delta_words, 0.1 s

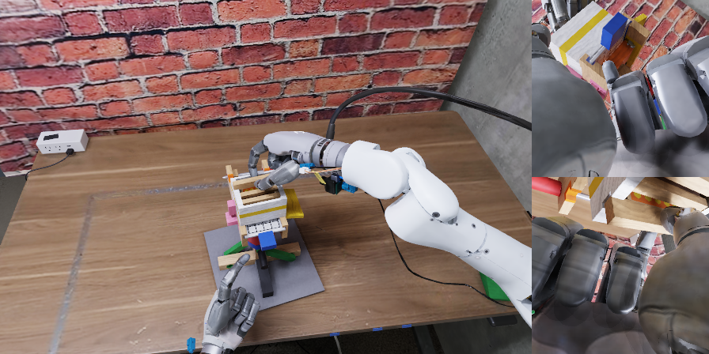R -22 564 470, -49 87 -10, 19 0 -98, 8, tips -51 -157 226, -50 -171 226, -26 -147 133, -5 -150 127, 11 -158 120. L -44 650 322, 57 -72 40, 28 63 72, 58, tips -80 135 218, -79 204 218, -34 149 119, -14 153 120, 4 157 115. Camera 873, 0 76 65, 100 0 0

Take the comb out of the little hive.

R up 5 near 1 close 8m500500500r500500500l500500500 L right 0 tipaway 0 open 2t500501500i500499500m500500500l500500500
